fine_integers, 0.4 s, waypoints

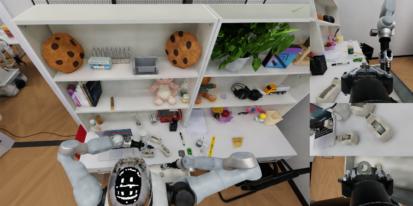R 257 -173 58, 15 55 -82, 6 -83 -55, 49. L 383 -91 158, -12 -96 -26, -99 12 0, 4. Camera -108 -64 1288, 65 -4 -75, -4 -100 2
25673,-17295,5803,-25495,-139,-2147,4909,38251,-9064,15845,12968,-14679,9973,358

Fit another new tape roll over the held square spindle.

34249,-17154,13921,-20946,80,-2754,700,38251,-9064,15845,12976,-14683,9977,0
